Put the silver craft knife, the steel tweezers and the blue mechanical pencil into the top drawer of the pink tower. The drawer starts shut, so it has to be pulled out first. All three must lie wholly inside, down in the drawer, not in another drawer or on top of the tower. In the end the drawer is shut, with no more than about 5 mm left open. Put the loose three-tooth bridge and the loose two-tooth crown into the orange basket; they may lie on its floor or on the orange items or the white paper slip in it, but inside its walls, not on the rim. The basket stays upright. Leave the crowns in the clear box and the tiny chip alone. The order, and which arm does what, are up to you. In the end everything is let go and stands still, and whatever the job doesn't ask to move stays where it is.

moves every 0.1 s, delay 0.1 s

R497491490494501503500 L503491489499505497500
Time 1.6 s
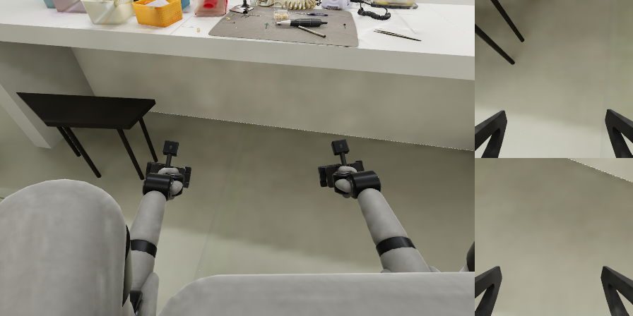C545 R585655387512566574598480503089e576602269 L443653386486564575598522500089e455602267

R494479483489502506500 L507483479497509494500
R492472482489501507500 L506480472496511493500
R495472482489501507500 L504483470495511493500
R494474480487502507500 L506483470495512494500
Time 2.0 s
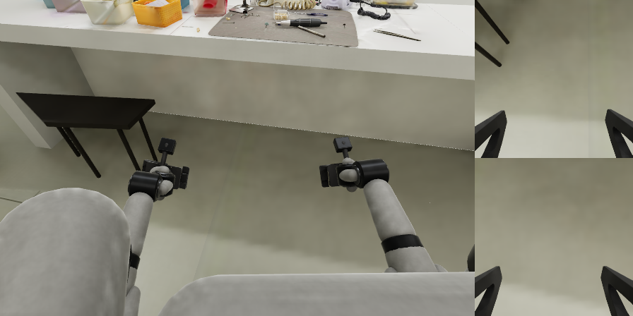C545 R583649378508578562599487503089e577602268 L446645378500567574598514487089e448602260

R493473482488502507500 L508483472496512494500
R493471483489502508500 L507482472496511493500
R491471483488502508500 L507482471495511493500
R492459492494501505500 L506469478497510496500
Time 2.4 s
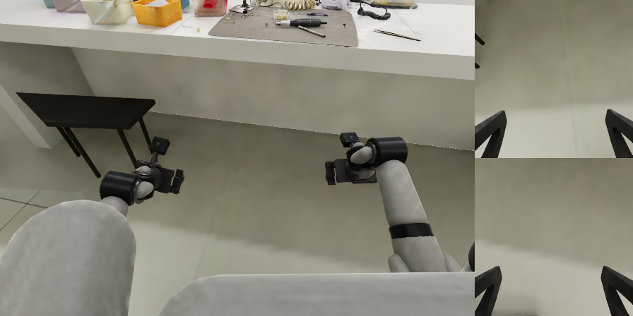C545 R581641368502590543600498502089e578600271 L448636368518570569596504471089e439598251

R497446501 L504456485499508499500
R503441503507498500500 L504445489500507499500
R503458502503500499500 L502463494500504499500
R501478501499502498500 L502486497
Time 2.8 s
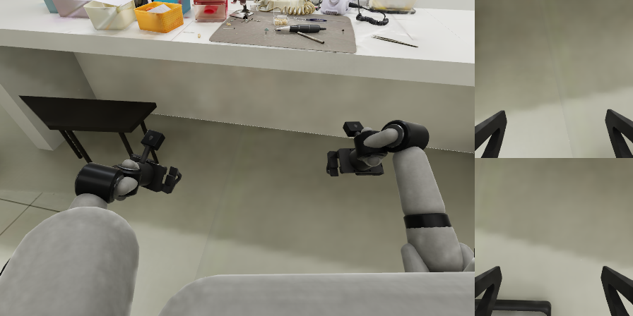C546 R577632365498590544600501503089e579601271 L448629362527570566592502460089e431598247

R500471500500501499500 L503478492498503499500
R496471500500501500500 L500478493e494465495
R498459502503499500500 L500461494500504501500e489459496
R499468501500502499500 L502472496500503500500
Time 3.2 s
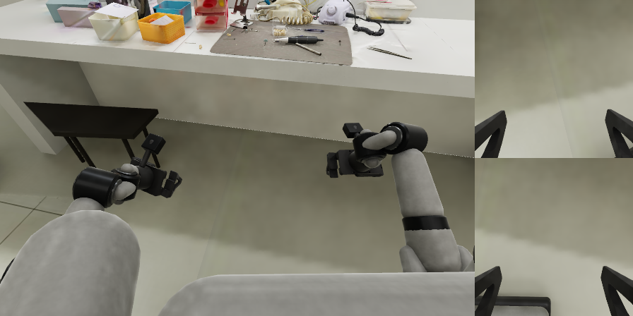C546 R576629364498590543600501503089e580597270 L448627358529571564591501458089e430592243

R498459502503500500500 L501462494500504500500
R498468500499502500500 L502475493499503499500
R498460501503499500500 L501464492499504500500
R499467500499502499500 L503474494499503499500
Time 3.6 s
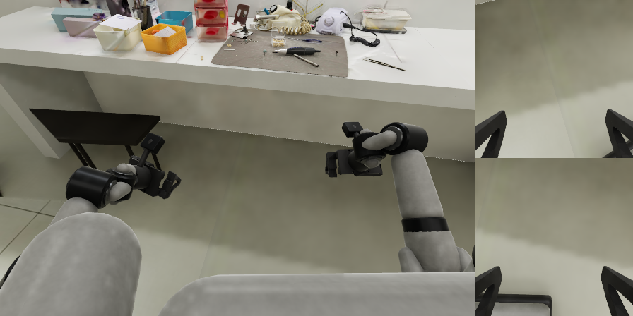C546 R574633363497589545600501504089e578602269 L448630356532571563589501454089e427595241

R499459501503500500500 L502463493500504499500
R500469501500501500500 L503473495500503499500
R500479501497502499500 L501485498e497464497
R500468501500501499500 L503473495499504499500e493460497
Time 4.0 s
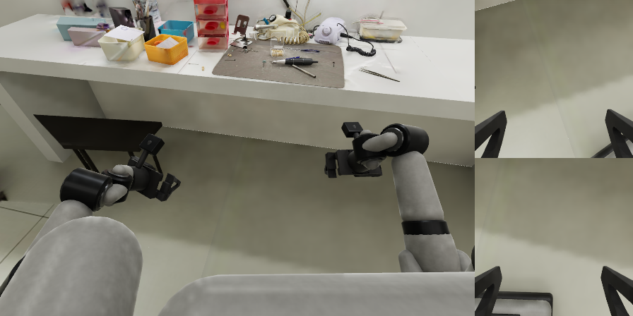C546 R575631364498589545600501503089e578600270 L450627357535570562586501449089e425591242

R497468501500501499500 L498475494
R497457502504500500500 L500461494500504500500
R498468501499502499500 L504472495500503499500
R498459502503500500500 L501463493500504500500
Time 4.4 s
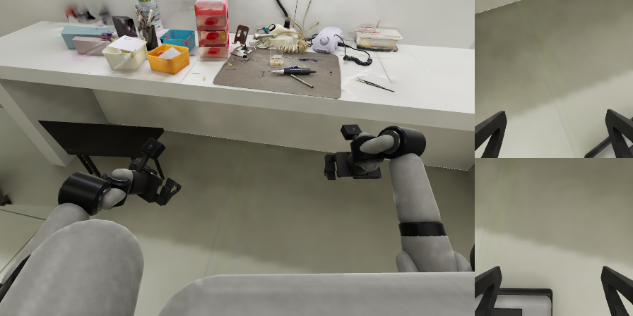C546 R576628365498589546600500504089e580598271 L452625355537571560584501446089e427586241

R498469500499502499500 L503474494499503499500
R497459501503499500500 L501463494500504500500
R498468500498502499500 L504473495499503499500e495461497
R498460501503500500500 L501461494500504500500e492458497
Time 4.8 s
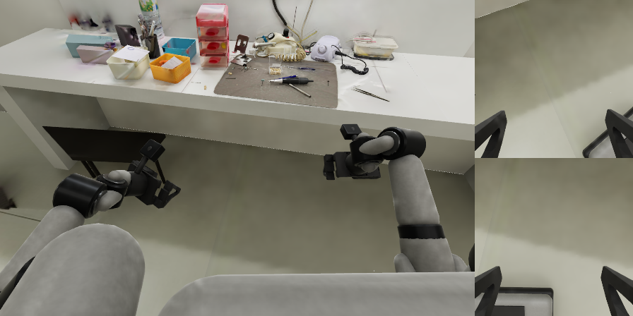C546 R574631363498588547600500503089e577602268 L451628352541571558581501442089e423588239

R499469501500501500500 L503473494500503500500
R498479501497502499500 L500484498
R499469501500501500500 L504475494499504499500
R496468501500501500500 L497475495
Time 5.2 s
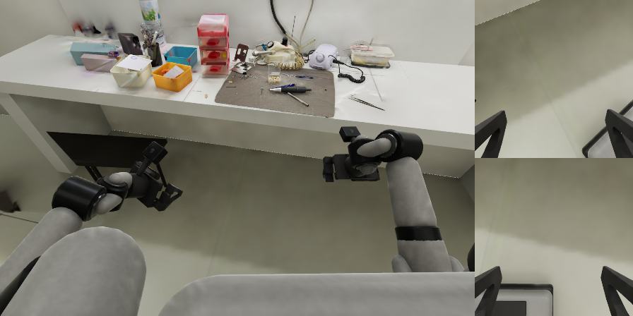C546 R573633362499589545600500501089e575603267 L451630351544571555578500438089e420586239

R498457502503499500500 L499461495500504500500
R500468501499501499500 L503472495500503499500
R499459501503500500500 L501462494500504500500
R499468500499502499500 L504474494499503499500e495461498
